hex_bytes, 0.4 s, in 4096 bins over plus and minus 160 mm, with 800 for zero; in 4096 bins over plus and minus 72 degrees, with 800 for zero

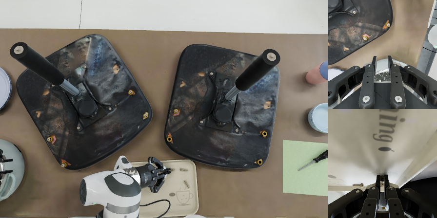R 25 856 -117, 71 70 6, -9 0 100, 9. L -425 600 -68, 1 100 0, 6 0 -100, 26. Camera 874, 1 99 15, 100 -1 0

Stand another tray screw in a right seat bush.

66E83768880481E7F8FF2800800800800800800B4B
